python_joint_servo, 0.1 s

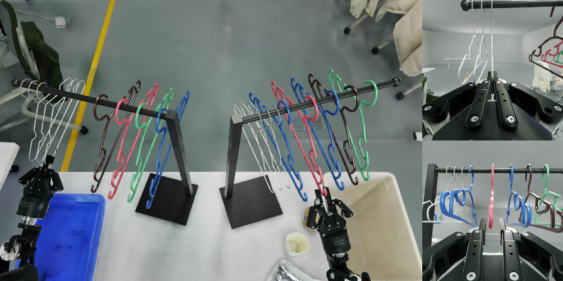R joints 5 -23 76 68 54 49 -27, 443 -321 403, 83 28 48, 31 -95 1, 22. L joints -21 40 -70 -54 -71 -25 29, 526 464 423, 96 -17 21, -18 -98 0, 3. Camera 159 -25 1223, 48 2 -88, 2 -100 -1
right.servo_j([0.083, -0.406, 1.334, 1.195, 0.937, 0.847, -0.478])
right.gripper.move(0.022)
left.servo_j([-0.372, 0.696, -1.219, -0.940, -1.245, -0.430, 0.504])
left.gripper.move(0.003)

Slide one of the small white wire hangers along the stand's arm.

right.servo_j([-0.015, -0.411, 1.340, 1.260, 0.922, 0.873, -0.462])
left.gripper.move(0.000)
